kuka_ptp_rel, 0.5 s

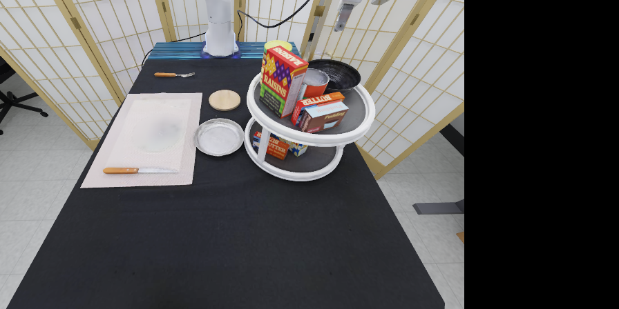R joints 19 9 16 -119 -25 134 31, 513 317 291, 29 -12 -95, 86 -40 31, 60. Camera 1039 40 459, -61 1 -79, 2 100 0

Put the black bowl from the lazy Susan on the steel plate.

PTP_REL {A1 0.22, A2 6.20, A3 -1.39, A4 0.57, A5 -6.47, A6 5.88, A7 0.21}
GRIP(54.5)
